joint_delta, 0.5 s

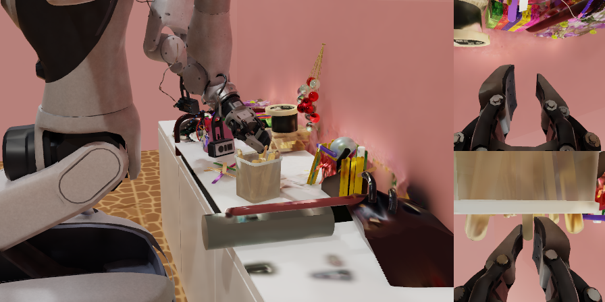R joints 8 -106 -66 -91 -8 -13 78, 393 -183 123, 40 -70 -59, 87 50 0, 9. L joints -20 -101 71 -122 43 -1 -71, 381 241 187, 71 42 -57, -50 86 1, 21. Camera 49 -1295 466, 22 93 -29, 97 -23 0

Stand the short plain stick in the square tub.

R496500498503499501500512 L500500500500500500500501
